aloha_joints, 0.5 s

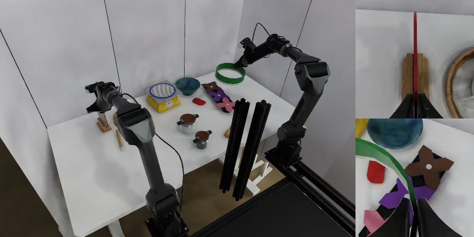R joints -20 85 -75 36 54 -57, 398 -335 232, 64 29 -71, 41 -91 0, 6. L joints 1 113 -98 4 43 -5, 533 324 134, 58 4 -82, 7 -100 0, 3. Camera -393 497 848, 64 -40 -66, -53 -85 0
[0.018, 1.965, -1.708, 0.065, 0.746, -0.083, 0.03, -0.344, 1.483, -1.309, 0.629, 0.939, -0.990, 0.06]

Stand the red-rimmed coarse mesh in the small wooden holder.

[0.021, 1.967, -1.698, 0.067, 0.733, -0.086, 0.00, -0.344, 1.483, -1.309, 0.629, 0.939, -0.990, 0.00]
